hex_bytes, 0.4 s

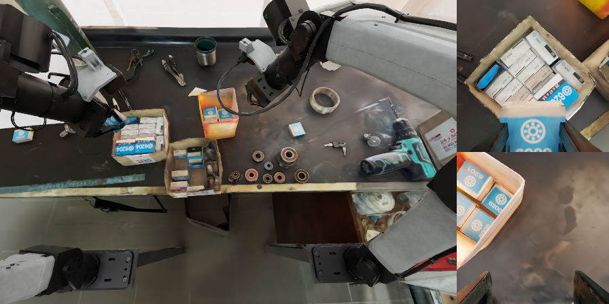R 87 411 351, -27 92 27, 70 0 71, 62. L -249 378 247, 24 91 34, 80 1 -60, 37. Camera 548, 2 91 41, 100 -2 0

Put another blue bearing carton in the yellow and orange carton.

6AE8CB7F79008075B95F59C193B8DC70F804A26AB3
